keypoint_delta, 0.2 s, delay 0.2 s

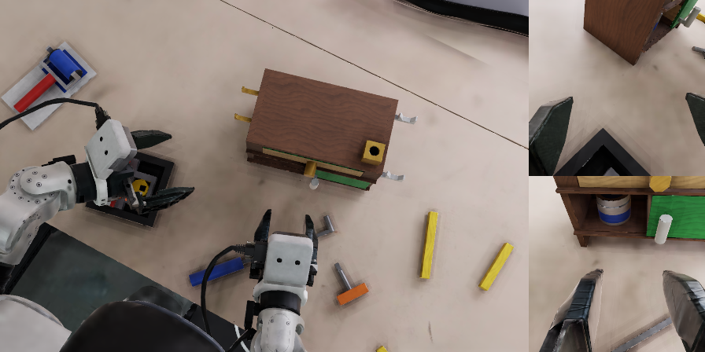R 29 777 93, 10 43 90, 99 4 -13, 45. L -118 780 170, 87 39 28, 40 -27 -87, 82. Camera 832, 0 98 19, 100 0 0

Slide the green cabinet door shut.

R534500492459480499469478521 L500500500500499500500500500
